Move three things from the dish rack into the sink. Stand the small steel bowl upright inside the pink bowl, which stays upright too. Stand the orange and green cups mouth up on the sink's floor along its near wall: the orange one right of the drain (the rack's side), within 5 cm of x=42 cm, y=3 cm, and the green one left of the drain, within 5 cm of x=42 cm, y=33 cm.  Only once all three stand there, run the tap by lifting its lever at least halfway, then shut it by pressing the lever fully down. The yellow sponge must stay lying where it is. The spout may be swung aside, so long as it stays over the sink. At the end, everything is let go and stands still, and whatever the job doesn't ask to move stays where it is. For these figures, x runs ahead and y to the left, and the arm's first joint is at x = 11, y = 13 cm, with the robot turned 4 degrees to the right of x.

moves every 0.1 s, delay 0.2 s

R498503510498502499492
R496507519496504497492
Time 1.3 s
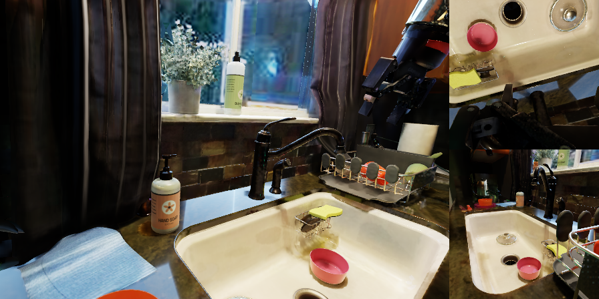C512 R576509368477595522408486463088e673450267

R493513539492507494478
R488516557489510492484
R484521575486513488466
R480525587483515486477
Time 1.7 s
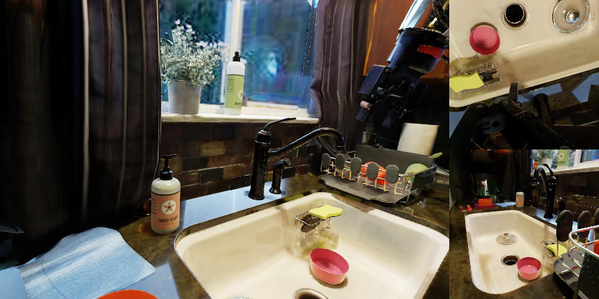C512 R576511371480596519407487466073e669446271

R482526591484514486468
R487525589485513487475
R498518577488510489482
R508509566492507492492
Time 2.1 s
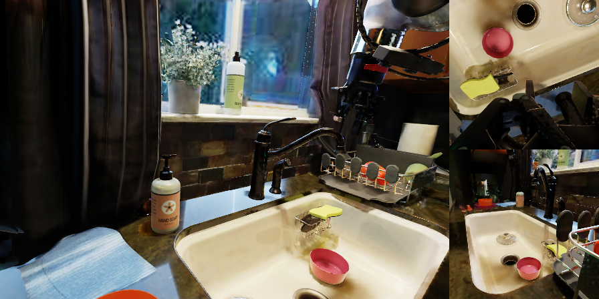C512 R573518392491599508402493480043e650433291

R516501555495504495500
R521495546498502496500
R524493541499500497500
R527493541
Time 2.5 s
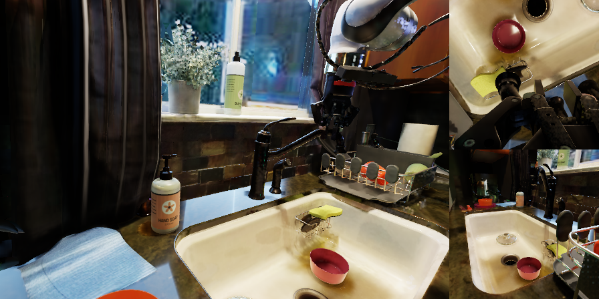C512 R574523412498600501401498488029e639429313

R529494543
R531496544
R535497544
R538498543499498498500
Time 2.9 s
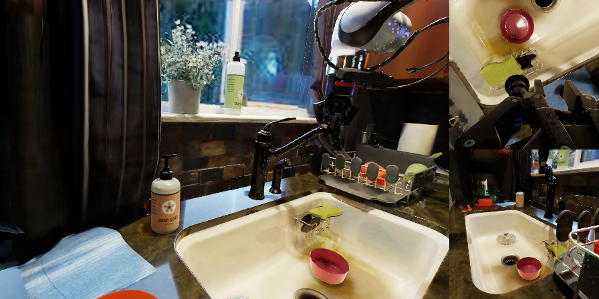C512 R581522422498600500401498489029e637430319

R542499540499498498500
R549499539499498497500
R547498534
R538496528
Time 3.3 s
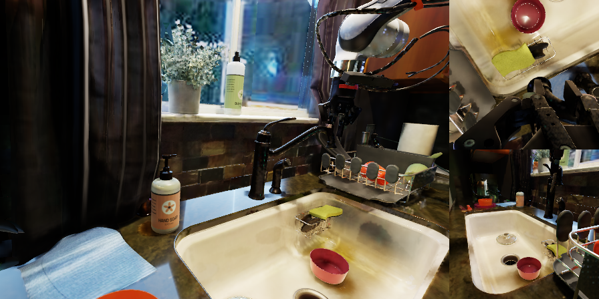C512 R590523432498600500401498489029e637430324

R523496518
R511497509
R505497504
R504496502
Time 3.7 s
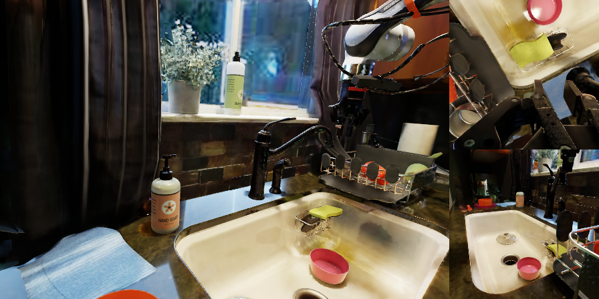C512 R600523440498600501401498489029e637431328

R504496502
R504496502
R504496502
R504496502
R503497502
R502498502
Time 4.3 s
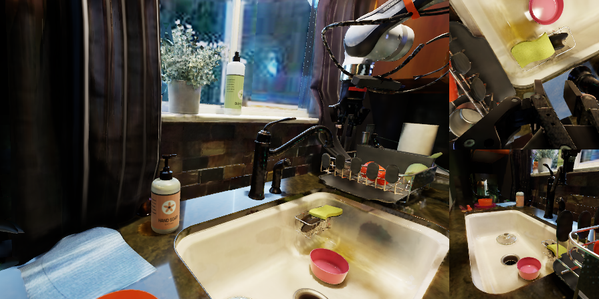C512 R601523440499600500401499488029e637431328

hold
hold
hold
hold
